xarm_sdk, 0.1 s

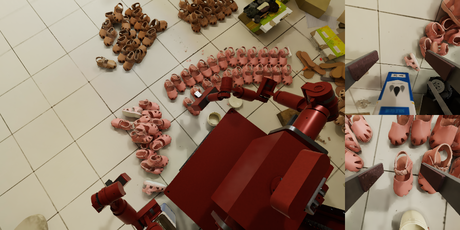R 435 -228 108, 46 10 -88, -2 -99 -13, 73. L 404 402 235, 3 -1 -100, -3 -100 1, 94. Camera 285 150 1192, 17 -20 -97, -76 -65 0
right.set_servo_cartesian([435.5, -228.3, 108.2, -171.7, -27.1, -5.2])
right.set_gripper_position(661)
left.set_servo_cartesian([404.3, 402.0, 234.6, 179.2, -1.9, -1.6])
left.set_gripper_position(850)

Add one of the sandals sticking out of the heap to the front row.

right.set_servo_cartesian([434.2, -229.3, 138.4, -172.6, -28.4, 1.7])
right.set_gripper_position(659)
left.set_servo_cartesian([404.2, 401.8, 234.5, 179.3, -1.9, -1.6])
